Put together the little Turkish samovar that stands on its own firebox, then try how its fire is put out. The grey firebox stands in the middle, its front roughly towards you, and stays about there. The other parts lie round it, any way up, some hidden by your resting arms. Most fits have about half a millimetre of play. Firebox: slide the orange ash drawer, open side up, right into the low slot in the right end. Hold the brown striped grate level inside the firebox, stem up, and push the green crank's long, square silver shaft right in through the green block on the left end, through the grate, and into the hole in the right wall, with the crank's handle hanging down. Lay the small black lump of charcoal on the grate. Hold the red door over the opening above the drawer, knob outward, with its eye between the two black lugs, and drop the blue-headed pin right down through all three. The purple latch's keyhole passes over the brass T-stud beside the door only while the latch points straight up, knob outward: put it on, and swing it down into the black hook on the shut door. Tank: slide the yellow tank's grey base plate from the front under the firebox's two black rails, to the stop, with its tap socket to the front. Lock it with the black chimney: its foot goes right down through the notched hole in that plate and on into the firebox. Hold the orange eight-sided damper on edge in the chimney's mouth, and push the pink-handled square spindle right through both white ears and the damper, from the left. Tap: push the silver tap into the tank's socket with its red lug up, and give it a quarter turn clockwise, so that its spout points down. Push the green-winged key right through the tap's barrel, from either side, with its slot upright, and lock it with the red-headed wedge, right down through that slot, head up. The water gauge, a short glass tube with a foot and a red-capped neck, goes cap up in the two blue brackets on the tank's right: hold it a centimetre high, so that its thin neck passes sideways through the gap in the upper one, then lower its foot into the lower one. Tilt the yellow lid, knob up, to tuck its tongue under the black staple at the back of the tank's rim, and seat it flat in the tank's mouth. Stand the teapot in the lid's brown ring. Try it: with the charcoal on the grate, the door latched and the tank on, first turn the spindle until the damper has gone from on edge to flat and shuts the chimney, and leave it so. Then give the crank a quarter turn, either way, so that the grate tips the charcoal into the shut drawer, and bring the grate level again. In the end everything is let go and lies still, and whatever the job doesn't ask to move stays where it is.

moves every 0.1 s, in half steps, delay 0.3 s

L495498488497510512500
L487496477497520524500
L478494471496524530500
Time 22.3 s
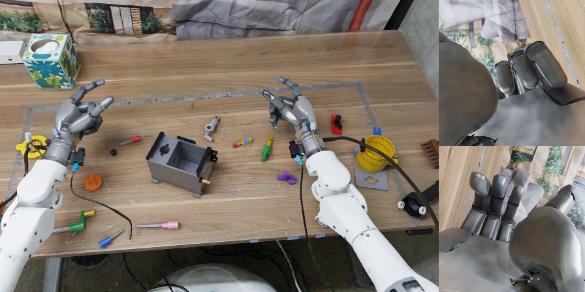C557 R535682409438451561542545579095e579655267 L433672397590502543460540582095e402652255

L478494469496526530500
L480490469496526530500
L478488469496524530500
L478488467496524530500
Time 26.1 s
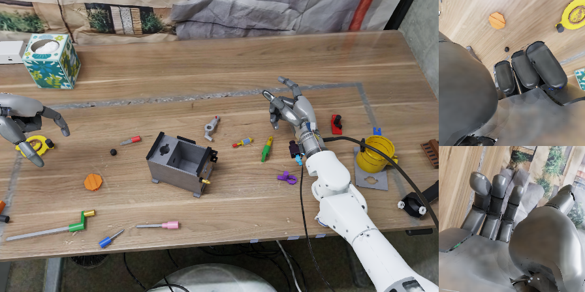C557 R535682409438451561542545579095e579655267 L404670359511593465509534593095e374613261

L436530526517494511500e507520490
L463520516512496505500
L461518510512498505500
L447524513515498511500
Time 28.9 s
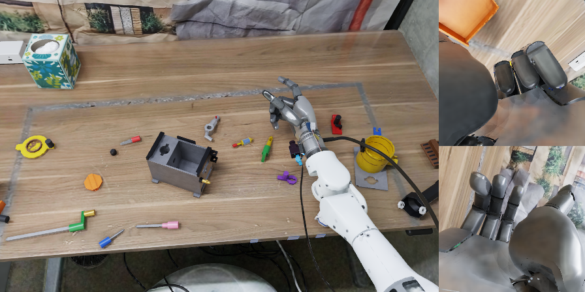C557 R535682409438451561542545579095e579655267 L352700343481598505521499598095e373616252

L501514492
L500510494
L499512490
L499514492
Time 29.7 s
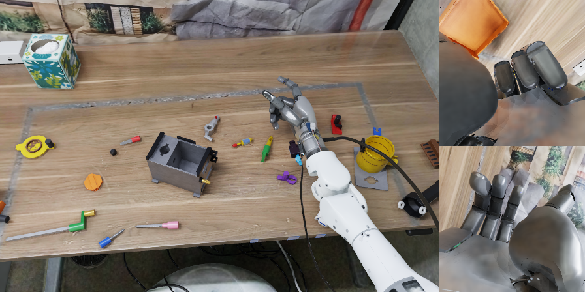C557 R535682409438451561542545579095e579655267 L351706339481598504522500598095e374618253

L504502498
hold
hold
hold
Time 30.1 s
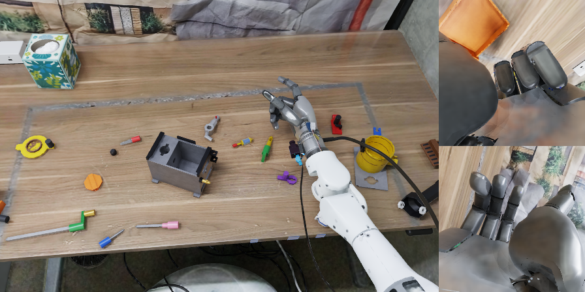C557 R535682409438451561542545579095e579655267 L351706339482598505522500598095e374618253

hold
L500516500498500498500e505506516
L498528498e506510524
L500530498
L500514500
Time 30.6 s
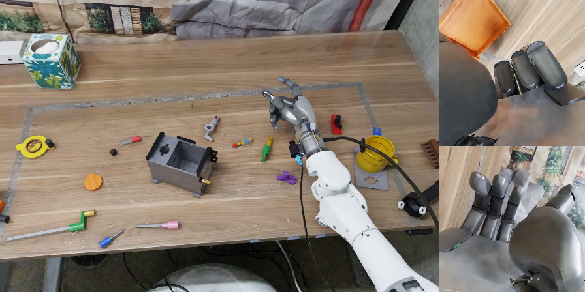C557 R535682409438451561542545579095e579655267 L351707339482598504522500598095e374618253

L500512500
L498512500
L498516498
L498514500
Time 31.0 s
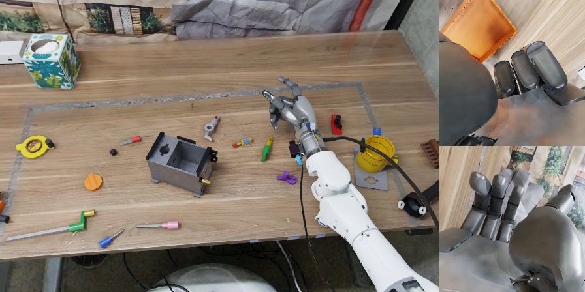C557 R535682409438451561542545579095e579655267 L351711338483598504522500598095e375620256

L498512502
L500510500
L500510500
L498506500500500498460
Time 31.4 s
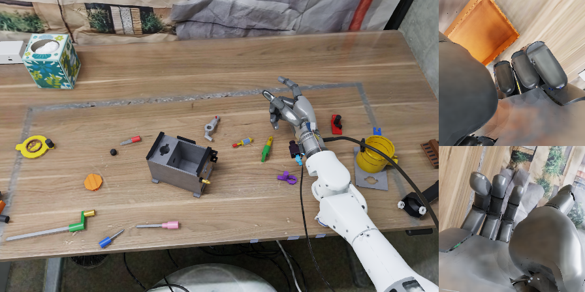C557 R535682409438451561542545579095e579655267 L351714338483598504522500598095e376621258

L498504500500500498460
L500500500500500500460
L500500500500500500460
L498500498500500500460
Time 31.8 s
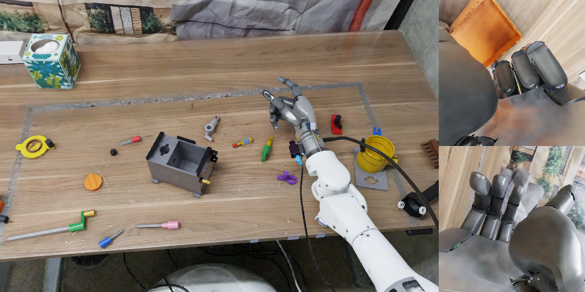C557 R535682409438451561542545579095e579655267 L351715338483599504522500598071e376621259

L496500498500500500460
hold
hold
hold
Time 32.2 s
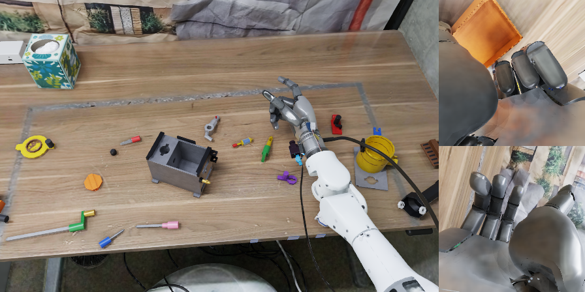C557 R535682409438451561542545579095e579655267 L351715338484599504522499598071e377621259

R483466481500500498460 L498478500
R466432464500498496460 L498454500
R455408449501492486461 L500436528506504504490
R459410447501492478480 L503434552512510507490
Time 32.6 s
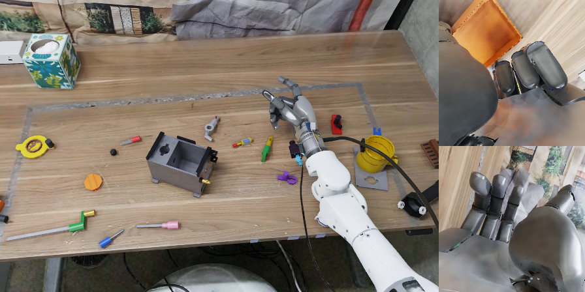C557 R535681409438452562543546578071e582654265 L351714338484599503522500598071e376620259

R461406445502492476492 L523428574516512505490
R459408445501490478500 L533420584518512505490
R459408447501490478500 L549420581520514507490
R461408449501492478500 L559420574520512507490
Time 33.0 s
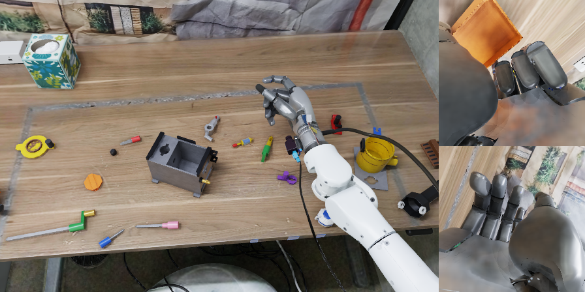C557 R527664400430461560545541580031e592650258 L352702346481598509526496596071e374617257

R459406449502490476500 L570424561516512507490
R457404449503490476500 L577430553514512507490
R455402453504490474500 L581428551514512505490
R451400457504490474500 L585430547514512505490
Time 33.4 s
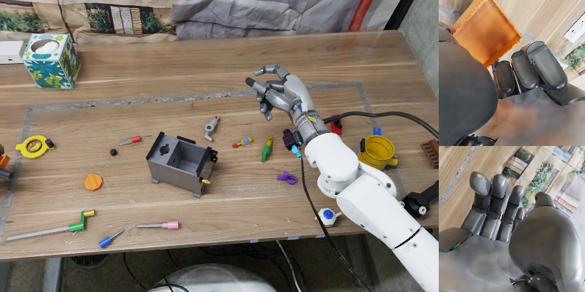C557 R519648390421473555546535582031e601644258 L363687360478595522534486593071e374616255

R444402462506490472500 L587432544514512505490
R438406468506490472500 L592434540514512505490
R437438488505492482500 L582444533512510503490
R437464508506496496500 L572452527510508503490e508520504
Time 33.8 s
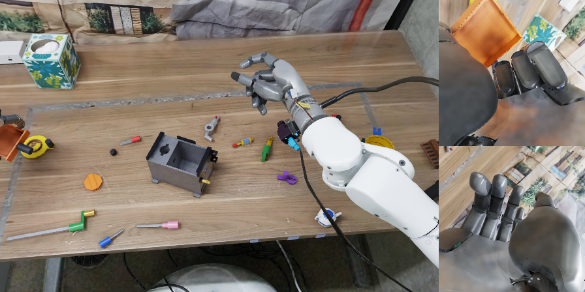C557 R510632381414488550546527585031e603638265 L379673370476592532541479589071e373615253

R441496514 L565456524508506502490e509522509
R459506507 L545464519508504501490
R480502503 L543464519508504501490
R498500504 L551464519508506502490
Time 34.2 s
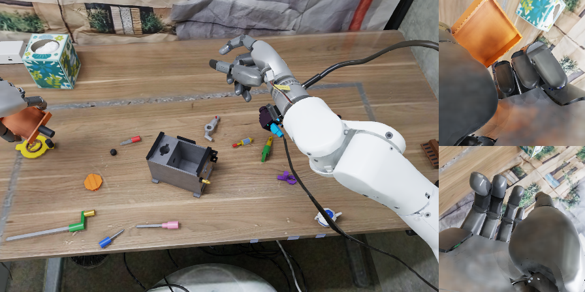C557 R499625381413493548546521586031e599637277 L394665375475589539546476585071e374617253

R502500502 L567456520508508502490
L545468515506504500490
L547470515506504500490
L555466515506506502490
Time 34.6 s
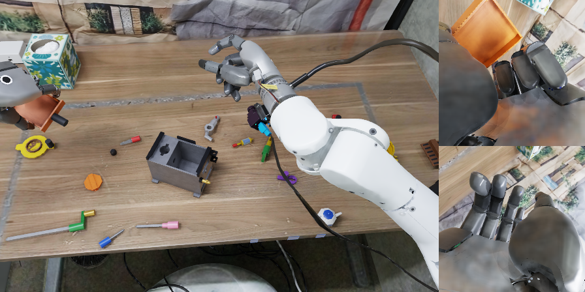C557 R497626381412493547545522587031e596639280 L403658379475587543550473583071e375619255

L571456518510508503490
L547470513508504501490
L547472511506506500490
Re506492504 L553468513506506502490
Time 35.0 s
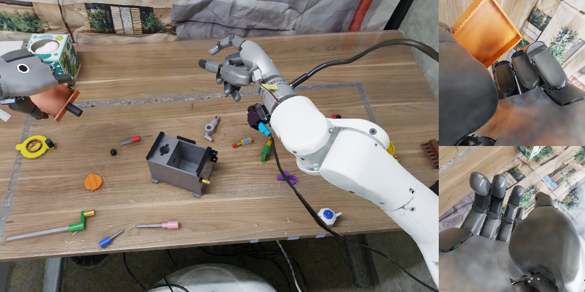C557 R497626381412493547545522587031e596638280 L412652382475584548552470580071e376620258

Re506490504 L569458518508506502490
L547470511506504500490
L550470509506506500490
L555468511508506502490
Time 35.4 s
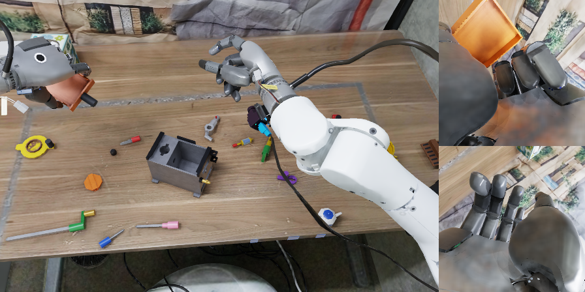C557 R497626381412493548545522586031e596638280 L420647384475582551555468577071e377621260

L571460514510508503490
L548472509506506500490
L548472509506506500490
L555468511508504502490
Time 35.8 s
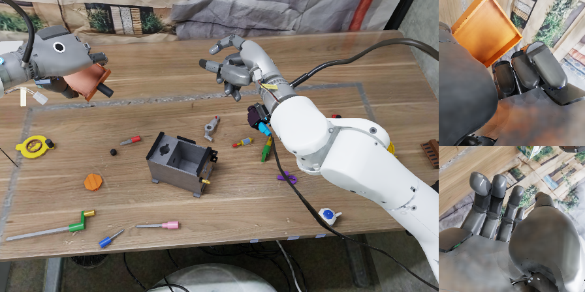C557 R497626381412493547545522587031e597638280 L432641386476579556558466574071e379623265

L573460511510506503490
L550472507506506502490
L550474507506506502490
L558470510508506502490
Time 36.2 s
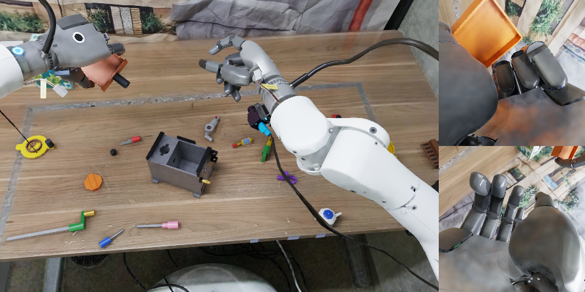C557 R497626381412493548545522587031e597637280 L442636388476576560561464570071e382624270

L576462507510508501490
L548474505506506500490
L550474503506506502490
L558472506508506504490
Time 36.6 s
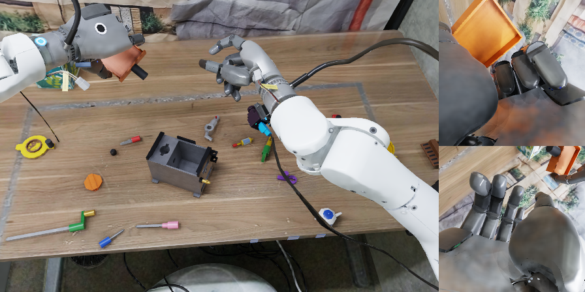C557 R497626381412493548545522587031e597637280 L453630390477573564564462566071e385625276

L572466505510510503490
L550474503508508501490
L540480503508506501490
L536482502506504502490
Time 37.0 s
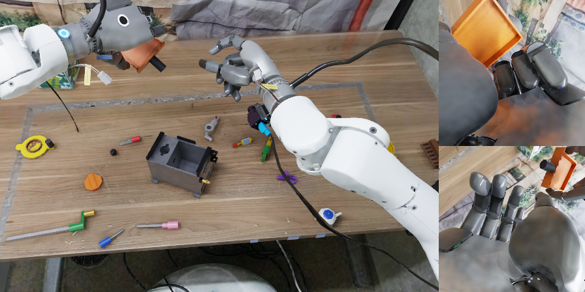C557 R497626381412493548545522587031e597637280 L463626391478569569568460562071e389625281

L538484498506506502490
L532484500506504502490
L526488500504504500490
L522488499
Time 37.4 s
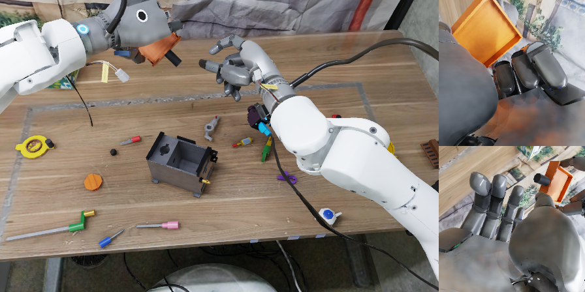C557 R497626381412493548545522587031e597637280 L470623392479566572570459558071e392626285

L518490501504502500490
L516490501
L518492499504504500490
L518490499
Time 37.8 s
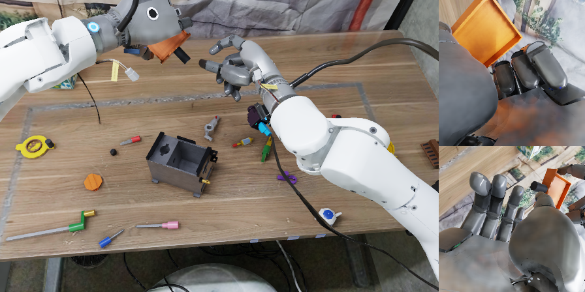C557 R497626381412493548545522587031e597637280 L473621392480565574571458556071e393626287

L512494499
L506494498
L502496500
L502496500
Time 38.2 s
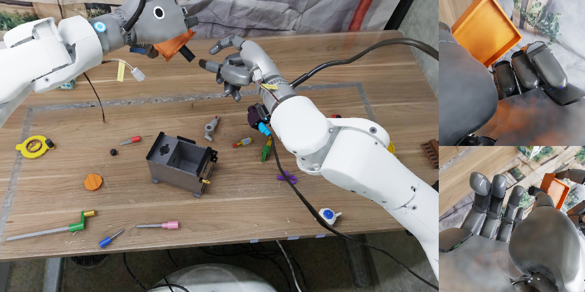C557 R497626381412493548545522587031e597637280 L476620392481563575572457554071e394626288

L502496500
L502496500
L502498500
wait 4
R488504507498500498500
R477510515
R479506511
R480506507
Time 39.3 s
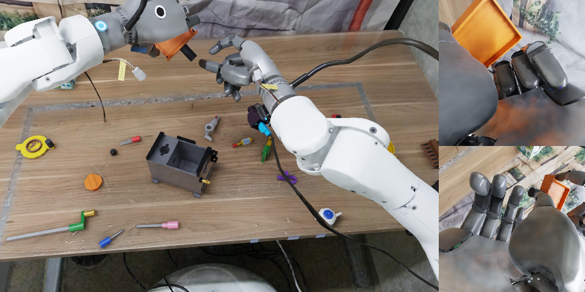C557 R496626381412494548546522586031e596638281 L476620392481563575572457554071e394626289

R479506509
R478508507498500500500
R486504503
R486502503
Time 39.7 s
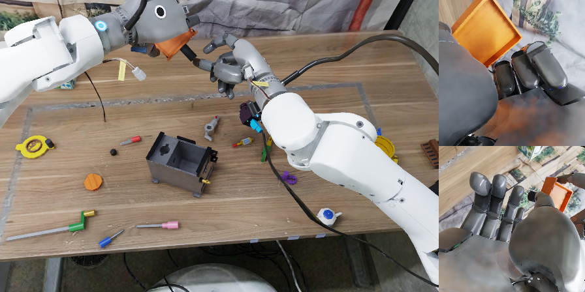C557 R493627384412495548546522586031e593638284 L476620392481563575572457554071e394626289

R486504505
R484506505
R490504503e499494510
R492502501e501492510
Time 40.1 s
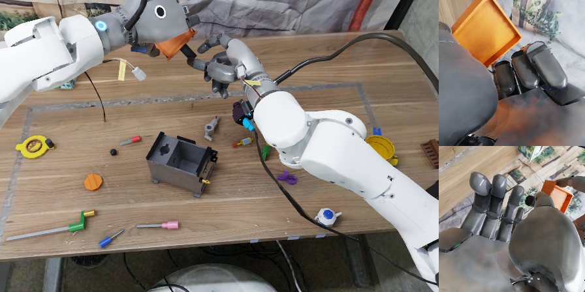C557 R490628385412495548546522586031e591639286 L476620392481563575572457554071e394626289

R492502503
R494502504500500500469
R496500502500500500469
R498498500500500500489
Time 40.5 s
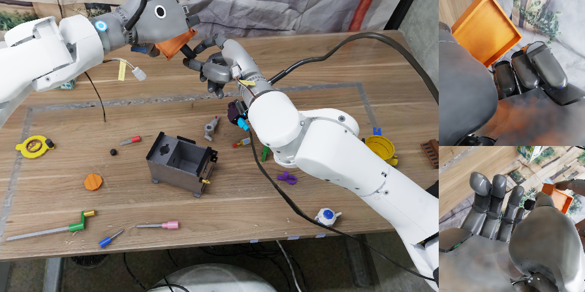C557 R488629385412495548546522586031e590638287 L476620392481563575572457554071e394626289

R498498500500500500489
R498498500500500500489
hold
hold
hold
